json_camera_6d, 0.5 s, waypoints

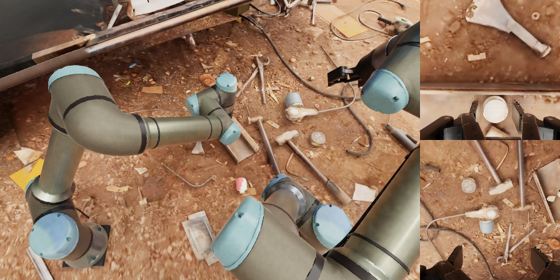R 403 -170 701, -2 6 100, -100 0 -2, 88. L 58 -43 1084, -1 52 86, -53 -73 43, 47. Camera 936, 0 -52 -86
{"right": {"position": [0.403, -0.170, 0.701], "rotation": [0.003, 0.998, -0.064, -1.000, 0.002, -0.018], "gripper": 0.088}, "left": {"position": [0.058, -0.043, 1.084], "rotation": [-0.845, 0.455, -0.279, -0.534, -0.726, 0.434], "gripper": 0.047}}

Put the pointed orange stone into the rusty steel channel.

{"right": {"position": [0.403, -0.170, 0.701], "rotation": [0.003, 0.998, -0.064, -1.000, 0.002, -0.018], "gripper": 0.088}, "left": {"position": [0.058, -0.064, 1.050], "rotation": [-0.845, 0.454, -0.281, -0.534, -0.726, 0.434], "gripper": 0.087}}
